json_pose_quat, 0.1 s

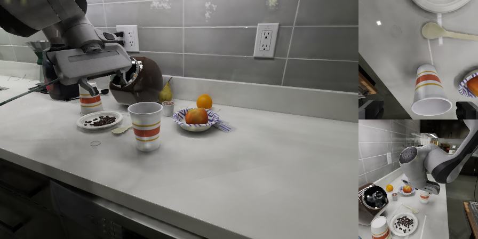R 450 38 159, -10 -59 -80, 98 -21 3, 77. Camera 52 -349 296, 83 38 -41, 42 -91 0
{"arm": {"position": [0.450, 0.038, 0.159], "rotation": [0.209, 0.741, 0.593, -0.237], "gripper": 0.077}}

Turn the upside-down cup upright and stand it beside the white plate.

{"arm": {"position": [0.473, 0.099, 0.128], "rotation": [0.365, 0.553, 0.688, -0.296], "gripper": 0.078}}
